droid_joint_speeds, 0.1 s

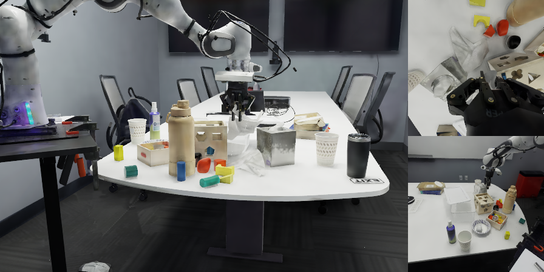R joints -18 57 2 -69 -1 126 -63, 720 -210 178, -1 3 -100, -71 70 3, 22. Camera 21 -1433 403, 41 89 -20, 91 -42 -1

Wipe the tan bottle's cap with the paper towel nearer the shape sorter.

[-0.12, 0.06, 0.02, -0.11, 0.02, 0.11, -0.12, 1.00]
